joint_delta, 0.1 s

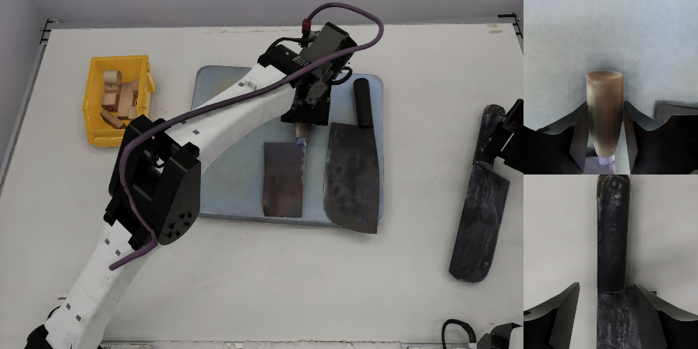R joints -20 91 43 3 -7 14, 368 -406 71, 70 -11 -70, -36 -91 -22, 56. L joints -41 147 133 -47 -16 -26, 457 -56 52, 52 -9 -85, -13 -99 2, 35. Camera 1 8 736, 43 3 -90, 1 -100 -3

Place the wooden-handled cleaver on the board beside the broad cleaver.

R500500500500500500501 L499506512501509497465
